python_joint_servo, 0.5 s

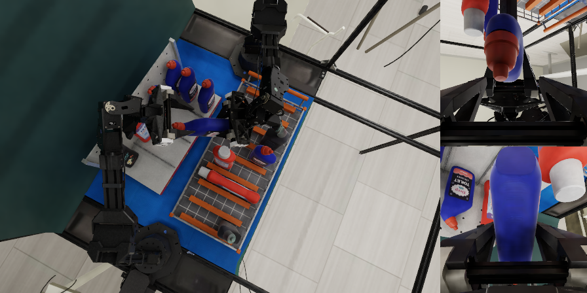R joints 22 13 -30 -35 99 -108, -51 -24 338, 49 29 -82, -52 86 -1, 44. L joints 25 14 -36 -51 100 -110, 32 16 399, -66 -39 -65, 50 -87 1, 62. Camera -139 164 1029, 9 -19 -98, -90 -44 0
right.servo_j([0.385, 0.235, -0.529, -0.605, 1.731, -1.882])
right.gripper.move(0.044)
left.servo_j([0.433, 0.238, -0.623, -0.887, 1.740, -1.920])
left.gripper.move(0.062)

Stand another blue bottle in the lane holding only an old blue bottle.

right.servo_j([0.384, 0.210, -0.538, -0.629, 1.725, -1.869])
right.gripper.move(0.000)
left.servo_j([0.427, 0.222, -0.622, -0.894, 1.745, -1.912])
left.gripper.move(0.063)
